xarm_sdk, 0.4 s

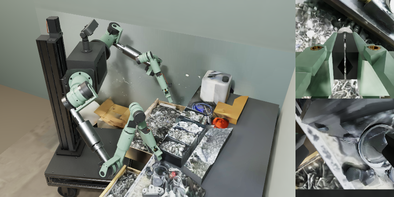R 416 -449 56, 31 2 -95, 60 -78 18, 75. L 473 42 87, 43 -18 -89, 15 -95 27, 1. Camera 494 -1559 1190, -9 82 -56, 99 11 0
right.set_servo_cartesian([416.1, -449.2, 55.8, 169.2, -14.8, 40.4])
right.set_gripper_position(850)
left.set_servo_cartesian([472.6, 41.5, 87.4, 163.2, -22.2, 15.5])
left.set_gripper_position(15)

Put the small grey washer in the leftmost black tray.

right.set_servo_cartesian([415.9, -449.3, 55.7, 169.2, -14.8, 40.4])
left.set_servo_cartesian([480.9, 29.2, 100.8, 163.0, -24.4, 12.1])
left.set_gripper_position(0)
